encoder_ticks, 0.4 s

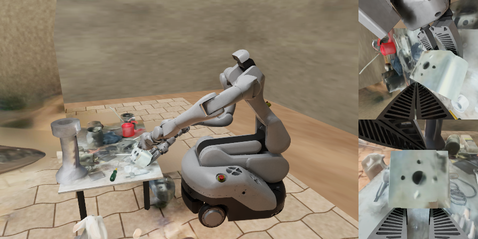R joints -58 -4 -17 -113 -3 -50 8, 570 -34 18, 75 31 -59, 39 -92 0, 52. L joints -40 47 124 -93 23 -11 3, 606 -19 135, 41 -72 -56, -8 58 -81, 0. Base. Camera 532 1506 863, -11 -93 -34, -99 11 0
1383,2003,1859,758,2012,1482,2138,52,1597,2588,3455,993,2311,1919,2087,0,0,0,2048

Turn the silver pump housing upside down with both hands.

1366,2049,1848,753,1996,1480,2078,53,1597,2578,3455,1017,2313,1897,2096,0,0,0,2048
